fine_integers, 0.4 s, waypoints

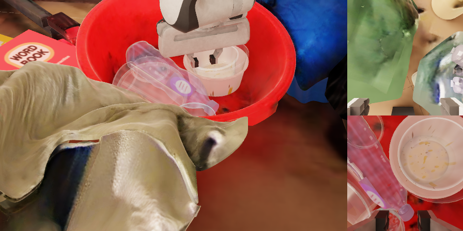R 544 -776 159, -5 -1 -100, -70 -71 5, 31. L 337 454 464, 4 -2 -100, 2 -100 3, 77. Camera 153 -4 781, 38 -63 -68, -85 -53 1
54441,-77643,15931,28768,-11790,-681,3063,33702,45438,46377,31153,326,656,7738

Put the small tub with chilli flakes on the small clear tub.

48214,-72915,11389,30528,-10596,687,2435,33698,45439,46372,31153,327,653,7800
